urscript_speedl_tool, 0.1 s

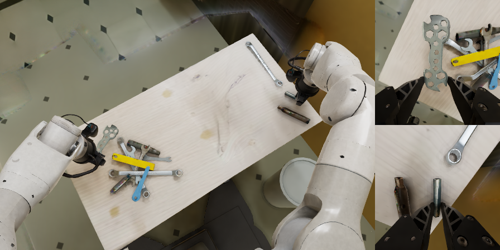R 420 955 433, 5 100 -3, 48 0 88, 14. L -311 906 204, 5 100 6, 87 -1 -50, 47. Camera 972, 0 95 33, 100 0 0

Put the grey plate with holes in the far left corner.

speedl(in_tool([0.000, 0.000, 0.000, 0.00, 0.00, 0.00]), a=5) # right
rq_move(255) # right
speedl(in_tool([-0.114, -0.167, 0.072, -0.04, -0.07, 1.11]), a=5) # left
rq_move(243) # left
